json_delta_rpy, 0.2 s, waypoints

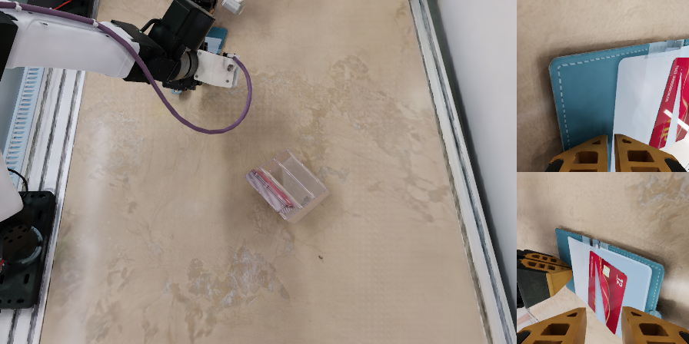R 280 49 63, 15 65 -74, -19 -72 -67, 20. L 275 176 15, -14 -55 -83, -19 -80 56, 0. Camera 382 -537 753, 2 44 -90, 100 -3 1

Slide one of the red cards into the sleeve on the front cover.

{"right": {"position": {"x": -6.4, "y": 0.3, "z": -18.5}, "rotation": {"roll": -16.4, "pitch": 3.6, "yaw": -1.0}}, "left": {"position": {"x": -0.9, "y": -0.9, "z": 1.2}, "rotation": {"roll": -6.4, "pitch": 1.1, "yaw": -1.1}}}
